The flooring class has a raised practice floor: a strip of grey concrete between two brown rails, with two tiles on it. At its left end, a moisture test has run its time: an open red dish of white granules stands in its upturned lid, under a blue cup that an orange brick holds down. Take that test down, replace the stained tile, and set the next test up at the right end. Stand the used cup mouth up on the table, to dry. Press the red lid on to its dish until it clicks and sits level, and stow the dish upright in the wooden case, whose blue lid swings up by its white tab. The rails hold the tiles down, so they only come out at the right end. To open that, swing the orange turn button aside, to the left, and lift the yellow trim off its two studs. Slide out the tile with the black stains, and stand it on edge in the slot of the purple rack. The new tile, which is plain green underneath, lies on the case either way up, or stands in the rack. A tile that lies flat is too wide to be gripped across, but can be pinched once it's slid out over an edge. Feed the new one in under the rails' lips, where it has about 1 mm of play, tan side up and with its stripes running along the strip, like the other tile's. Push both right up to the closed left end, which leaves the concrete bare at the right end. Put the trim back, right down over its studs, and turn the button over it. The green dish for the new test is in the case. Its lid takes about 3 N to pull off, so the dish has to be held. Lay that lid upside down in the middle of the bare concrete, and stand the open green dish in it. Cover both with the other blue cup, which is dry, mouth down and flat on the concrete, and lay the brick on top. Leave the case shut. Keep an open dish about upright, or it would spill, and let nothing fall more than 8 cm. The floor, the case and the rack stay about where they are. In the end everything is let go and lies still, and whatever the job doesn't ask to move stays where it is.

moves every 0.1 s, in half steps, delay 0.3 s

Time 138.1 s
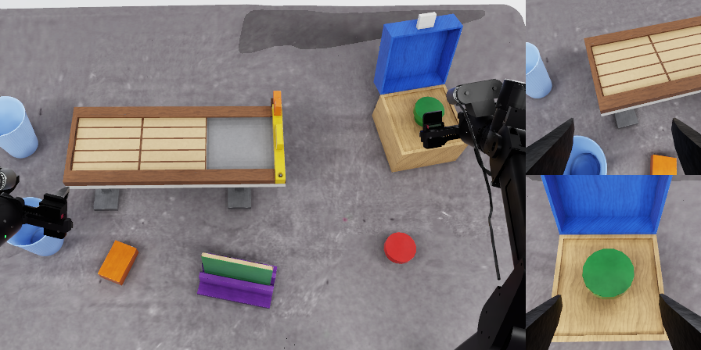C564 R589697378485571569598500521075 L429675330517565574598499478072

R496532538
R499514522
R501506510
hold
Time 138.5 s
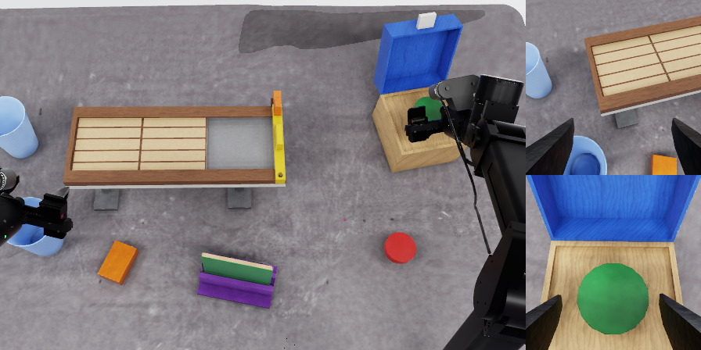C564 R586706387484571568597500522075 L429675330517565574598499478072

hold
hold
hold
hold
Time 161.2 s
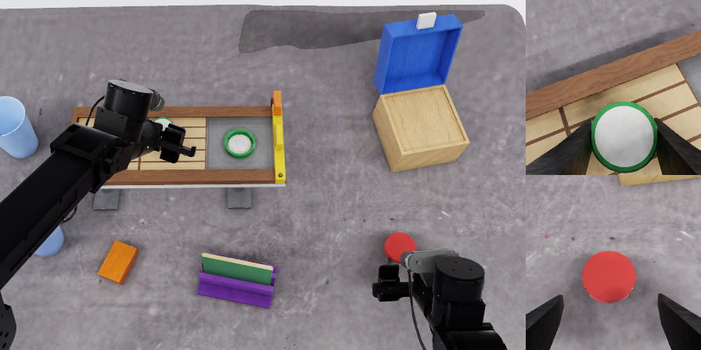C564 R572715317496571571600500505073 L466700369523577559594500465044

L600490440500528500490
L565494458500518500490
L546490473500512498490
L521490487500506498490
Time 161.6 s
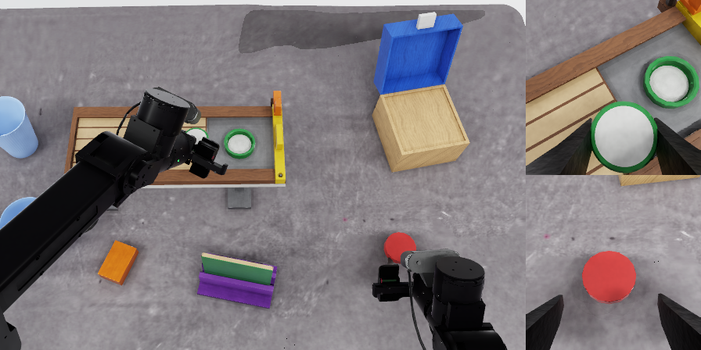C564 R572715317496571571600500505073 L484695360531577556587500451044

L506494496
hold
hold
hold
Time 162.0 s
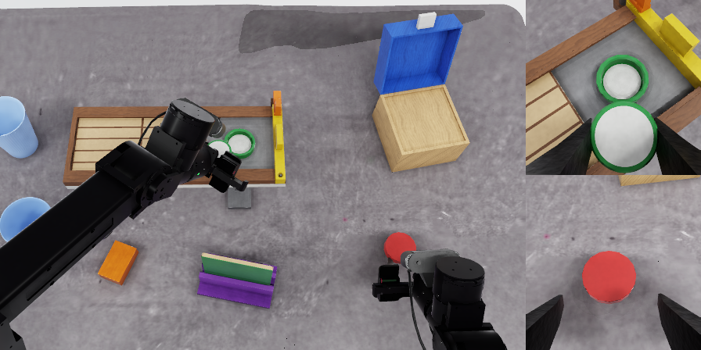C564 R572715317496571571600500505073 L491694355536577553583500445044

hold
L511498515
L520500531
L531504548
L537510554
L531518544
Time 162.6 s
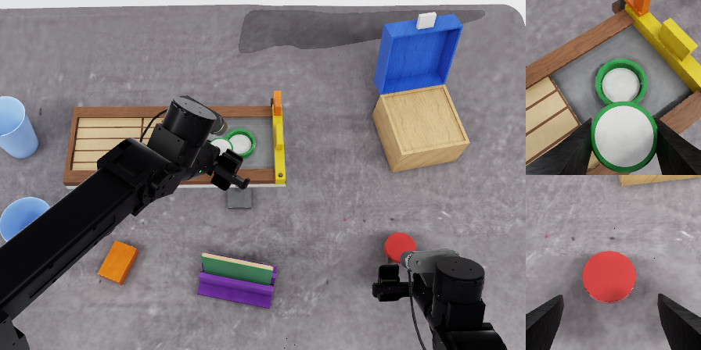C564 R572715317496571571600500505073 L493694357536576553583500445044

L520526531
L509528515
L504526506
L502524502
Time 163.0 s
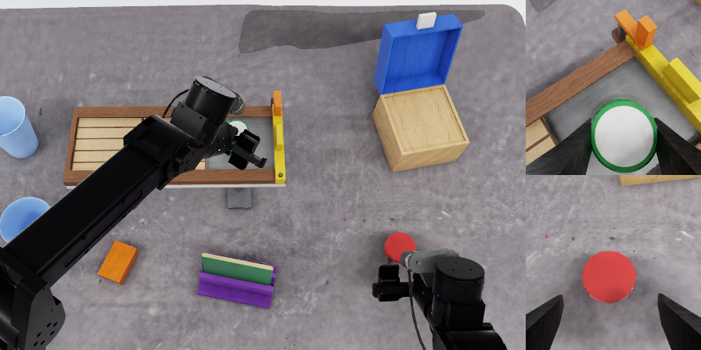C564 R572715317496571571600500505073 L499696366536576553583499445044

L502528502
L500520500
L500512500
L500506500
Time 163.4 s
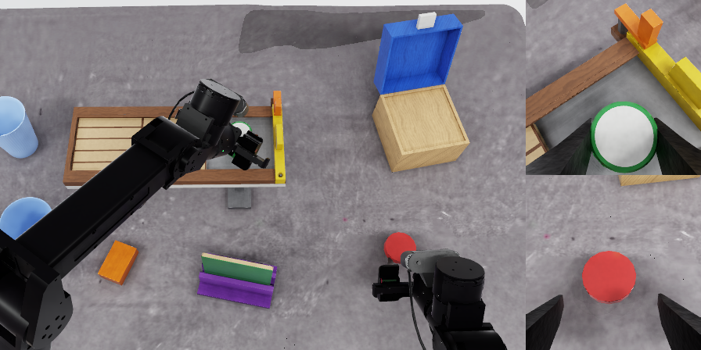C564 R572715317496571571600500505073 L500700368536577553583499445044

L500504500
L500506500
L500506500
L500504500
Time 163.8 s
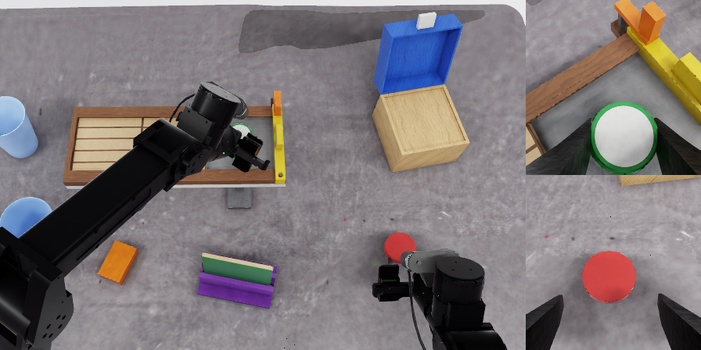C564 R572715317496571571600500505073 L500701368536577553583499445044

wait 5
L500500500502500500523
L500500500502500500523
L500498500500500500517
hold
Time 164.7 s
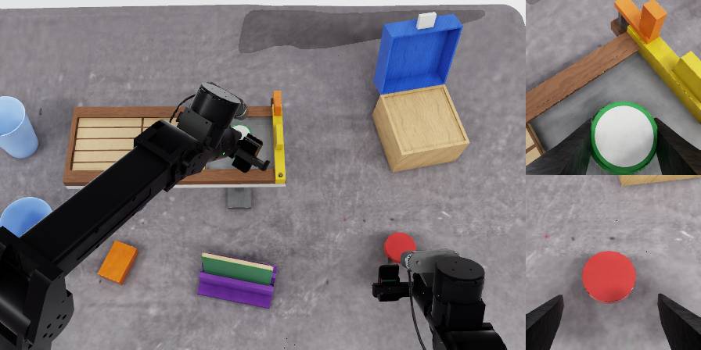C564 R572715317496571571600500505073 L500702368536577553583499445046

hold
hold
hold
R497512512
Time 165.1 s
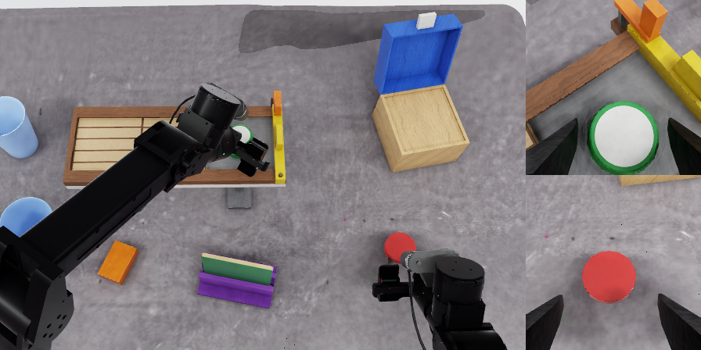C564 R572715317496571571600500505073 L500702368536577553583499445066

R497526524
R496538540
R497540550
R499530546506500500500
R500520538508502500500
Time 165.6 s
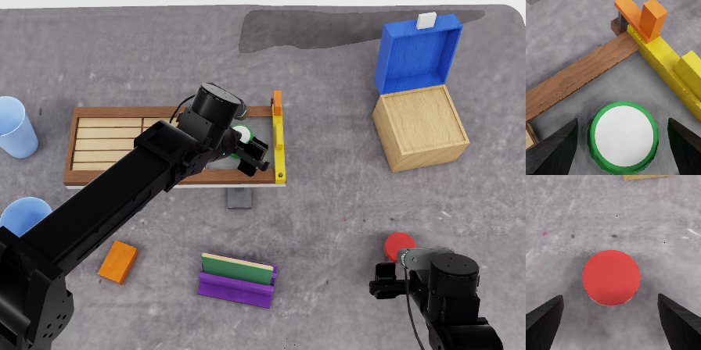C564 R572719319496572569600500506073 L500702368536577553583499445066

R499506524506500500500
R499498512
R500496504
hold
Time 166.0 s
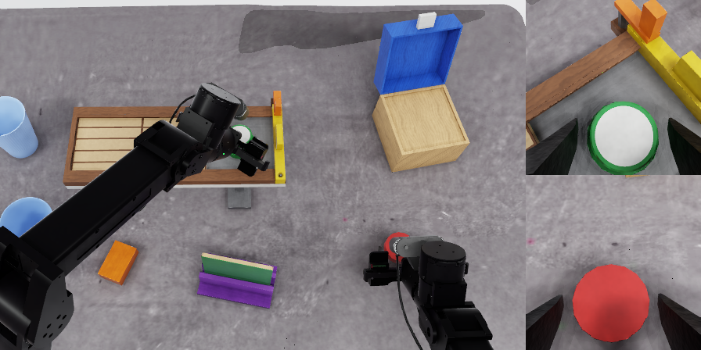C564 R571725326496571570600500506073 L500702368536577553583499445066

hold
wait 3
R500498502500500500469
R500498502500500500469
R500500500500500500481
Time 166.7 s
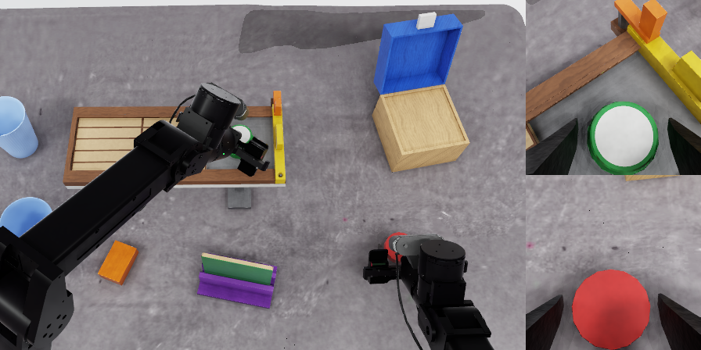C564 R571725326496571570600500506073 L500702368536577553583499445066

R500500500500500500487
R500500500500500500487
R500500500500500500487
R500482502 L491484485500500500522
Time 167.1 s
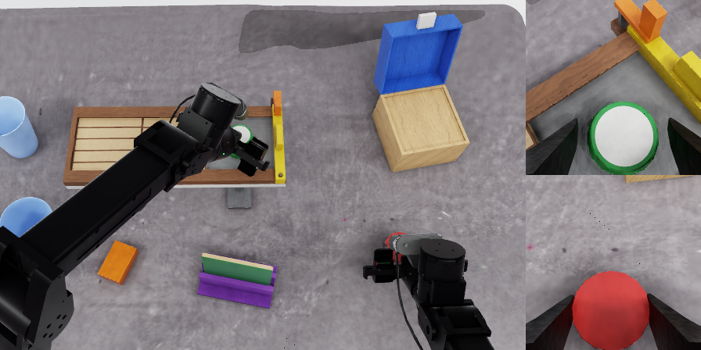C564 R571725327496571571600500506056 L500702368536577553583499445066

R502462504 L482466473500500500522
R510444539500498500490 L455466443504490498512
R518440569500494500490 L433484420506478496500
R524440598500490500490 L417504409510466495500
R525440610500488498490 L411512410517458491500
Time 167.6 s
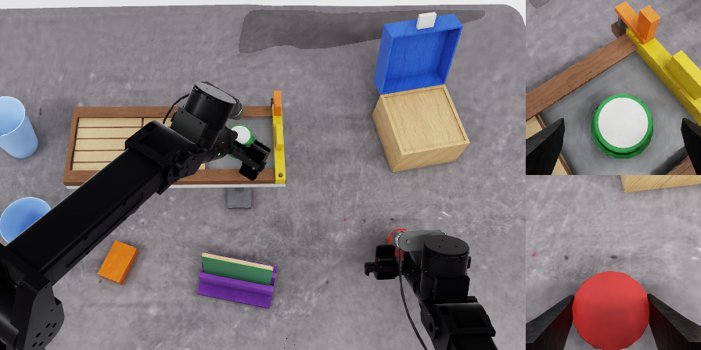C564 R572720328496571571600500506056 L497697364536576554583499445087

R525442614500488498490 L405522408519454491500
R525442614500488500490 L403522410521452491500
R525448614500488500490 L397524414522448493500
R525452614500488500490 L389526417522446493500
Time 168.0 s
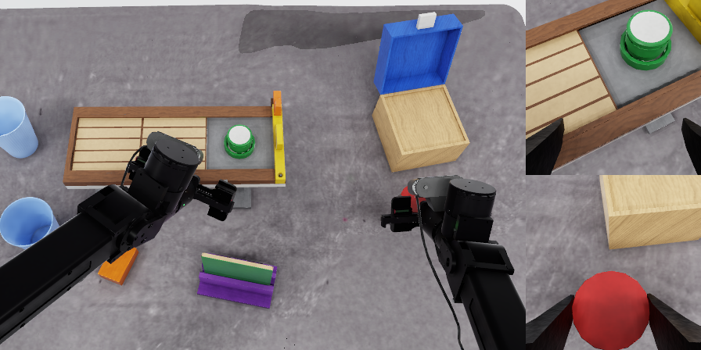C564 R577709347493571570600500510056 L481698345526571565593501462087

R525476612498488500490 L376528428524442495500
R527494612498490500490 L370528438526440498500
R521526585496492502490 L363530452528436502500
R514544563498492502490 L358530459528436504500
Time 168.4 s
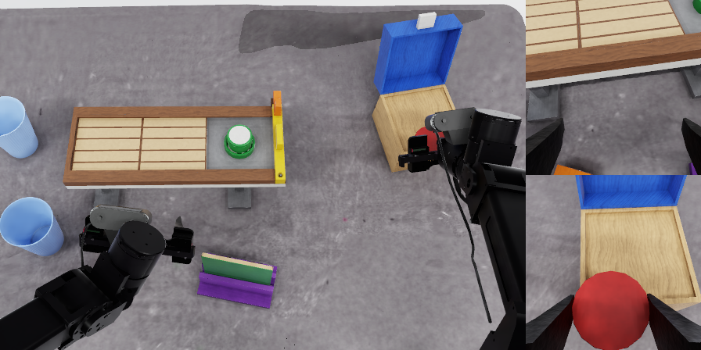C564 R582699370489570570599499516056 L461703328506561579600501492087

R506546532 L368526468526440506500
R501538514 L379522473524446505500
R498518506 L413516479518462505500
R498510504 L439510484514474505500
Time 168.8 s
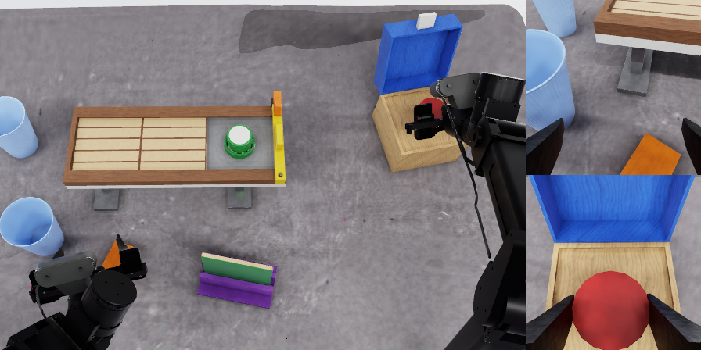C564 R586704385486572568598500520056 L436709318473548583595502530087

R498504502 L470502492508486502500
R498504502 L486500495504492500500
R498504502 L494500498
R498504500 L494500498
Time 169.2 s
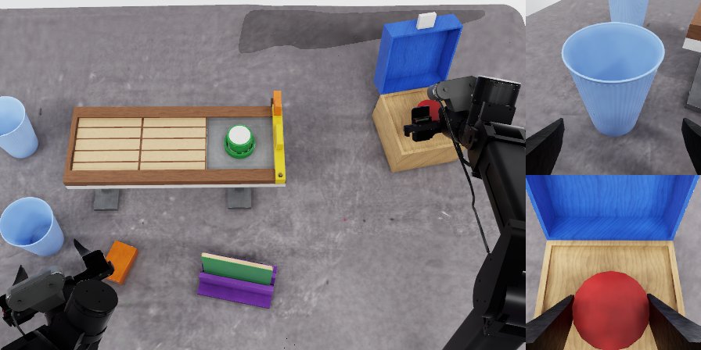C564 R587706386485571569598500521056 L421712315454539579586501550087

L494500498
L494500498
L496500498
hold
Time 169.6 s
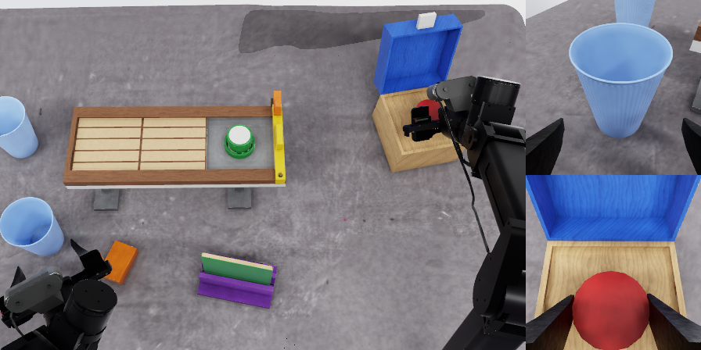C564 R586707387485571569598500522056 L420713315452539579586500552087

hold
hold
R500502500500500500517
R502500500500500500517
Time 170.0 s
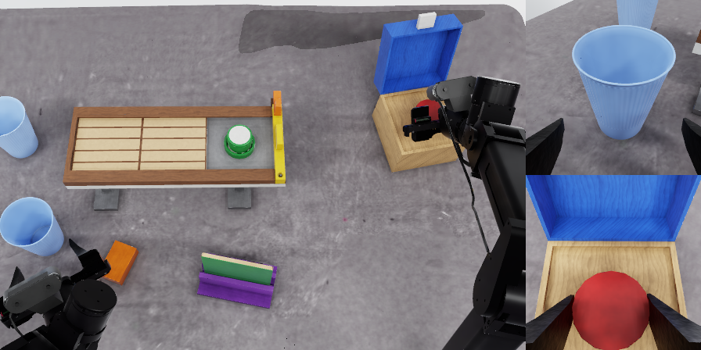C564 R586707387485571569598500522056 L420712315451538579585500553087

R502500500500500500513
hold
hold
hold
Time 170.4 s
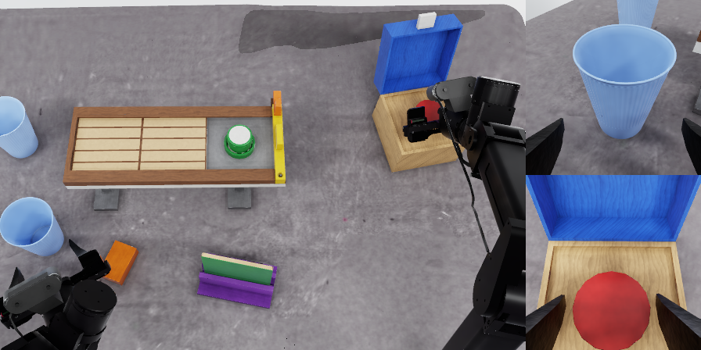C564 R586707387484571569598500522070 L420712315451538579585500553087

R505484484
R508468466
R501428484504500500500
R495402514508500500500
R482394559510500503500
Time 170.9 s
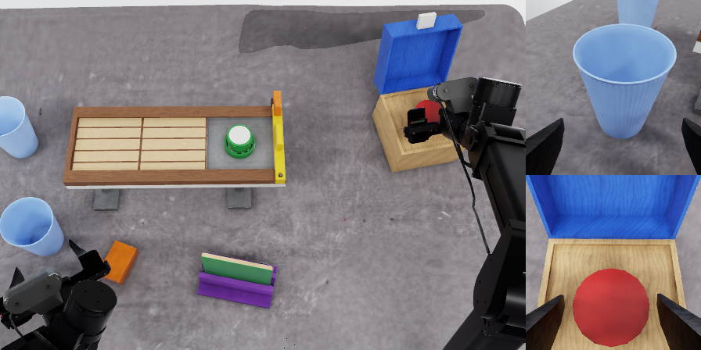C564 R587706385484571569598500522071 L420712315451538579585500553087

R475400585510500505500
R472414598510502505500
R474420599508504504500
R478454593506504504500
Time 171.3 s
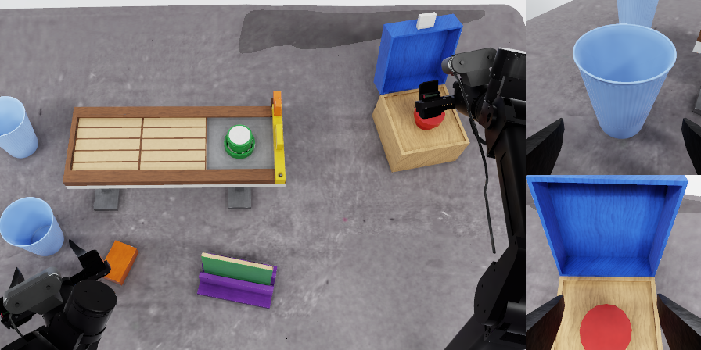C564 R586687392484566574597499522071 L420712315451538579585500553087

R479492581502502504500
R487526557
R492532540
R497516520
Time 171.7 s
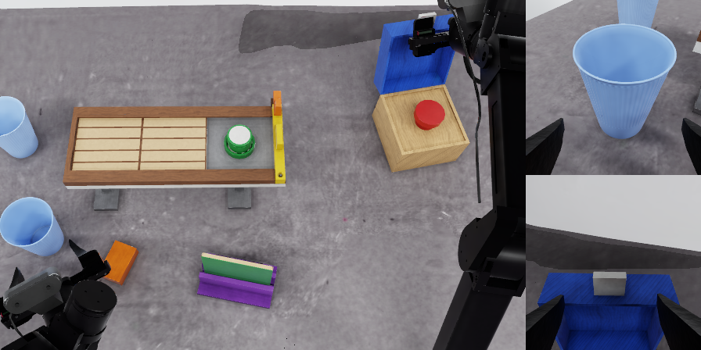C564 R581673412482559579597499523071 L420712315451538579585500553087

R500506506
hold
hold
hold
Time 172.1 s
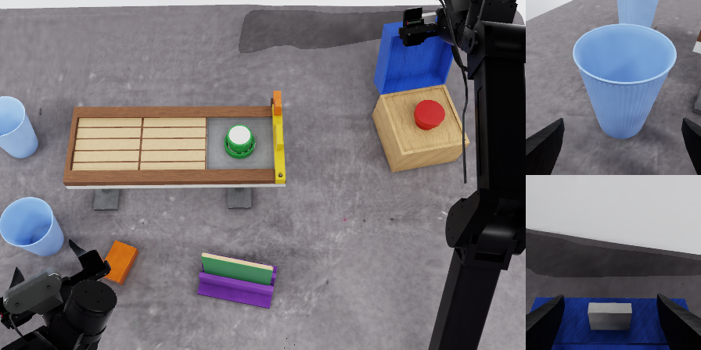C564 R579677418482560578597500523071 L420712315451538579585500553087

hold
R500498500500502500460
R500498502500502500460
R500498500500500500469
R500498500500500500488
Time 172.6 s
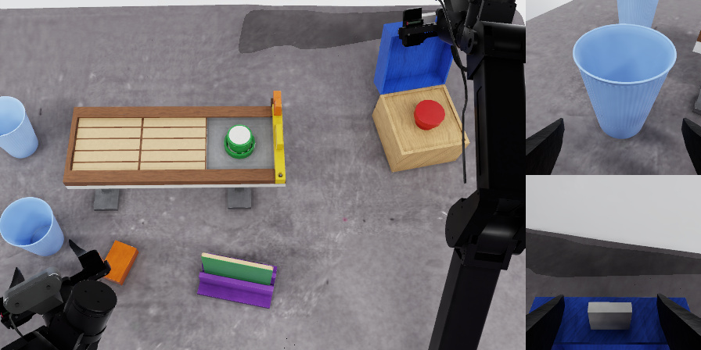C564 R579678418482561577598501522065 L420712315451538579585500553087

hold
hold
hold
R507498480502500500500
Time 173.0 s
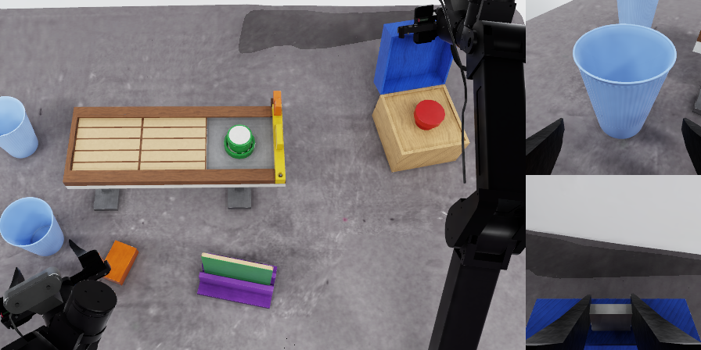C564 R579677419482560578598501522030 L420712315451538579585500553087

R511492459504500500500
R514492429508500502500
R519496413512500503500
R522506407514500503500
R522514409516498503500
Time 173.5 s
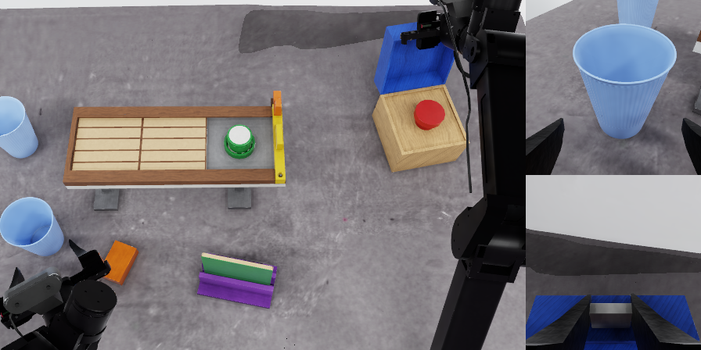C564 R580676413483558579598500521030 L420712315451538579585500553087

R521528413516498505500
R519536415516498505500
R519548419516500505500
R517558423516500505500
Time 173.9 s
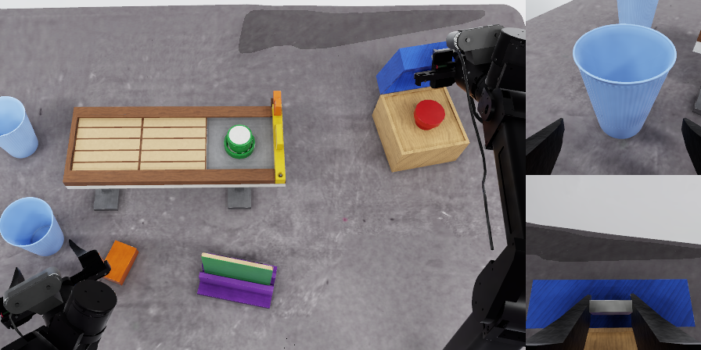C564 R584677395482550585598500521030 L420712315451538579585500553087

R516568433516500505500
R514574441516500505500
R513580453518500505500
R510584461518500505500
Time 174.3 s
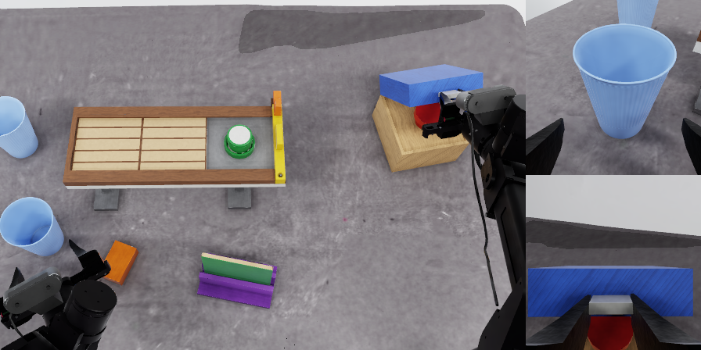C564 R588686380480540589598500522030 L420712315451538579585500553087

R506570474516500503500
R503552484516500503500
R502532492514500501500
R500526494512500501500
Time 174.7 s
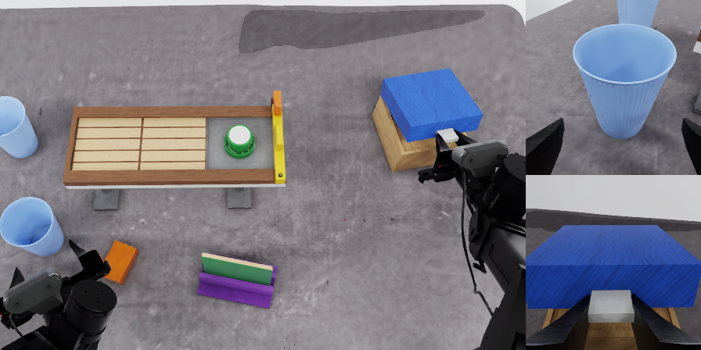C564 R590703370479532593598501522030 L420712315451538579585500553087

R498512496508500500500
R498504496
hold
hold
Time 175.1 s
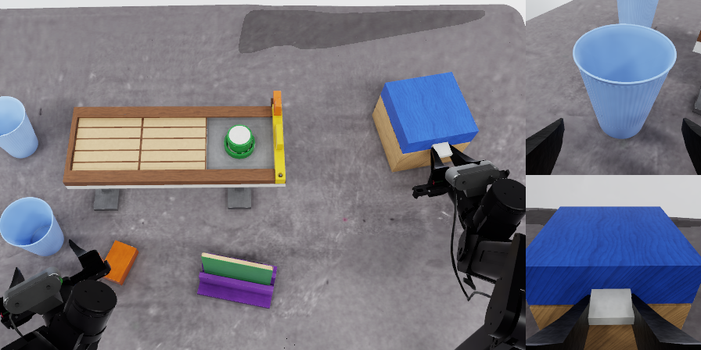C564 R591710369479525595598501522030 L420712315451538579585500553087

hold
hold
R500498498500500500522
R500498500500500500522
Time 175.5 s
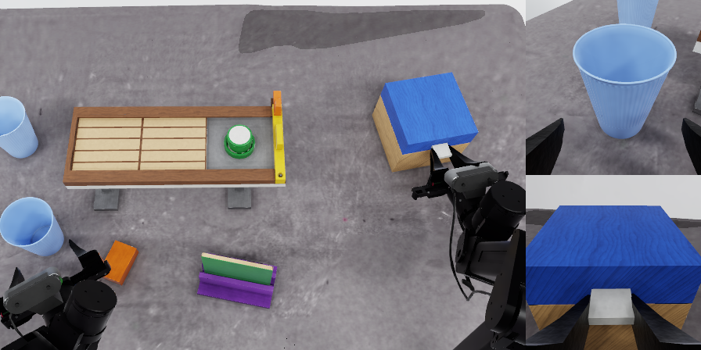C564 R591711369479524595598500521030 L420712315451538579585500553087

R500498500500500500514
hold
hold
hold
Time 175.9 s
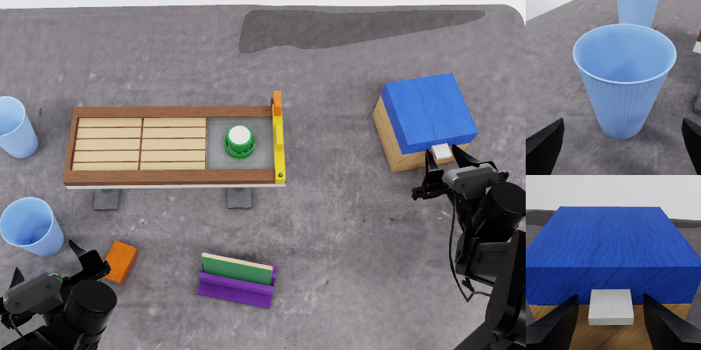C564 R591710369479524595598500521050 L420712315451538579585500553087

hold
hold
hold
L489506519
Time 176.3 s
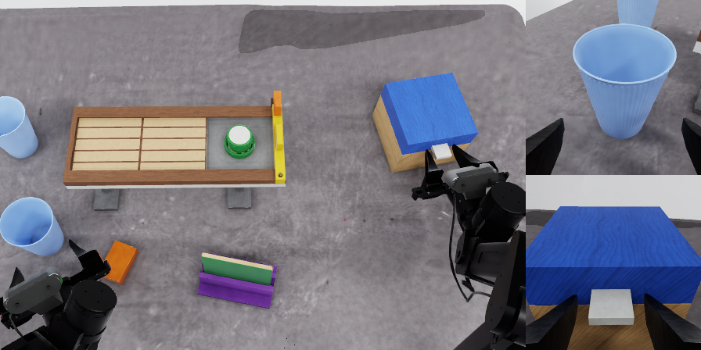C564 R591710369479524595598500521051 L420712315451538579585500553087

L478512539500502500500
L472518558
L472520566502508500500
L478516559502508500500
L485510549504506500500
L494502530
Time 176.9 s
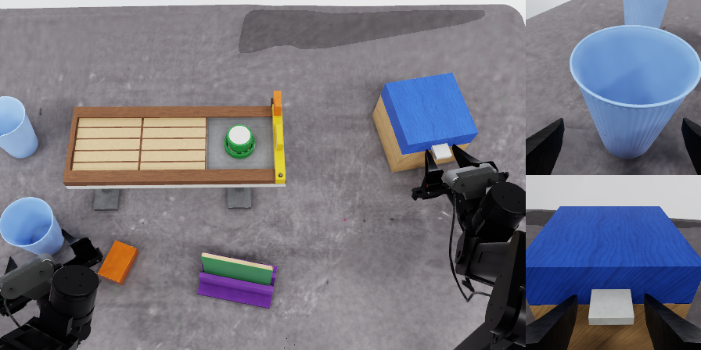C564 R591710369479524595598500521051 L414716321450539577584500554087

L501496516
L504494508
L504496506
L504498504
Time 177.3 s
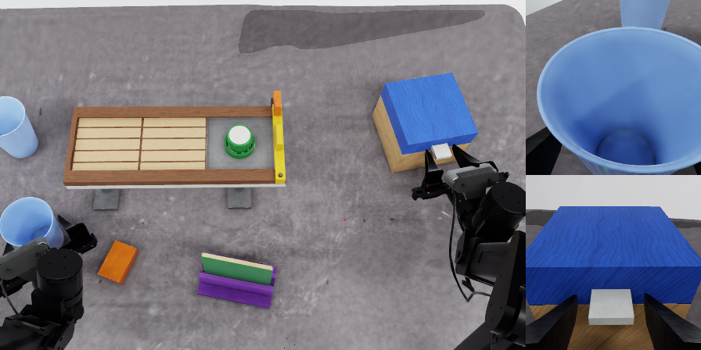C564 R591710369479524595598500521051 L411719328451538578585500553087

L502500504
hold
hold
hold
hold
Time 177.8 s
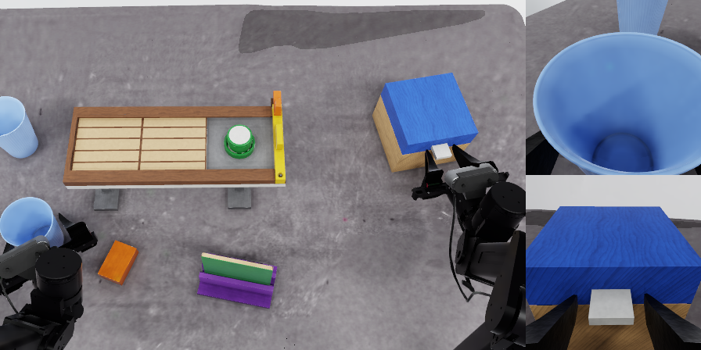C564 R591710369479524595598500521051 L411718329452538579585500552087

hold
L500498500500500500472
L500498500500500500472
L500500500498500500483
L500502500498500500486
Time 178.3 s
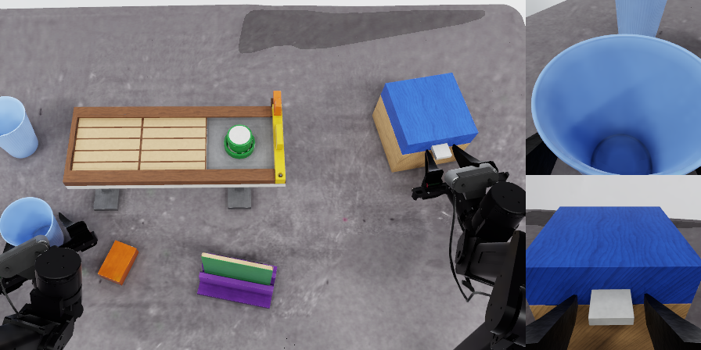C564 R591710369479524595598500521051 L411718329452538579586500552082

L500502498500500500486
L500500498500500500486
hold
R503492478500498500536 L504480498502502498490
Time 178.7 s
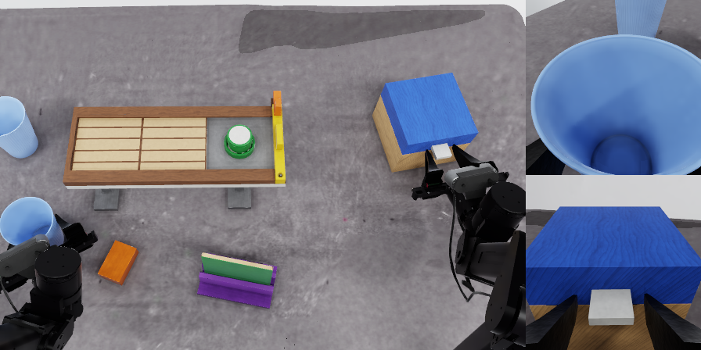C564 R591710369479524595598500521051 L411718329452538579586500552074

R507482458500498500536 L508460498
R471460446508480494523 L548442499517514477490
R431444444515464489505 L586438495531526458490
R395432450523450485500 L613442495536536438490
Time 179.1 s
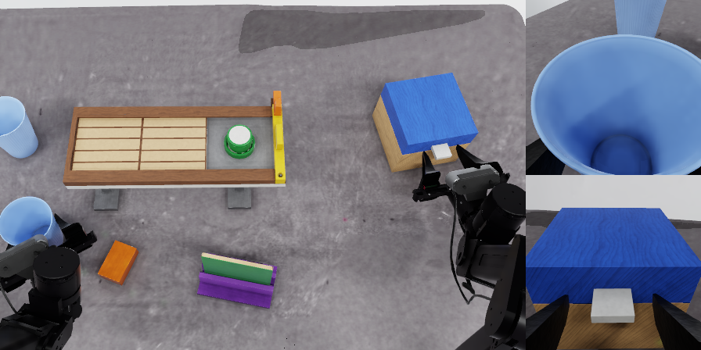C564 R591709366479524595598500521073 L412715329453537580586499551074

R383432455527446488500 L621448493534540430490
R376432458531444490500 L623448493527542423490
R376426460533444490500 L623444495521544421490
R376424460534444494500 L620442501511546419490
